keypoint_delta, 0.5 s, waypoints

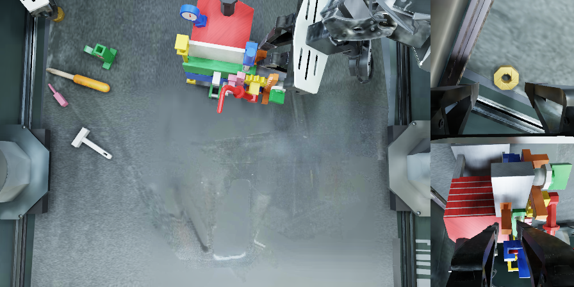R 78 515 189, -49 87 8, -17 -1 -98, 20. L -386 676 369, -1 100 -1, 45 0 -89, 54. Camera 719, -1 100 8, 100 1 0

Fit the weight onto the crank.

R515457483510501514519511504 L500500501502500495498500503
